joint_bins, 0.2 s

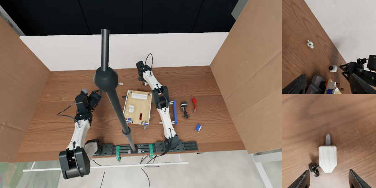R joints 18 143 132 -58 17 38, 552 -120 82, 40 -18 -90, -39 -92 1, 46. L joints 8 58 31 6 24 -57, 344 229 223, 90 -29 -33, 16 -48 86, 53. Camera -149 -35 1010, 51 -3 -86, -5 -100 0

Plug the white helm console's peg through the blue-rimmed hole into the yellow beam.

126 138 136 135 128 124 123 128 128 128 128 128 128 139
